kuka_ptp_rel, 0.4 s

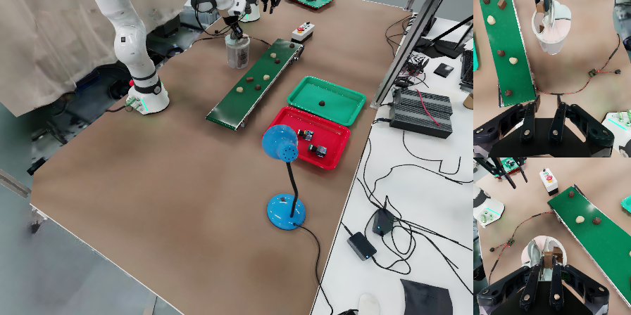R joints 38 -4 30 -148 43 167 -28, 217 -32 183, 6 46 -89, 84 -50 -20, 21. L joints -13 -29 -31 -154 -31 129 84, 266 229 216, -5 -17 -98, -96 27 0, 42. Camera 851 -1154 861, -30 50 -81, 87 49 -2

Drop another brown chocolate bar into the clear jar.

R: PTP_REL {A1 -0.98, A2 3.26, A3 -4.18, A4 4.70, A5 4.11, A6 -8.08, A7 -20.15}
R: GRIP(0.0)
L: GRIP(41.8)
